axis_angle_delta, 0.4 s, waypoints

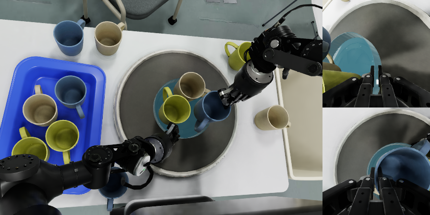R 321 -160 205, -25 -1 -97, -22 97 5, 7. L 235 -43 65, 29 -61 -73, -81 25 -53, 10. Camera 149 207 874, 21 -24 -95, 0 -97 24

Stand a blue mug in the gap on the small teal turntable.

right position: -0.4 -0.1 -6.4; rotation: -0.20 0.96 -0.20 0.5; gripper: 0.0
left position: 0.0 0.0 0.0; rotation: -0.78 -0.13 0.61 0.1; gripper: 0.7
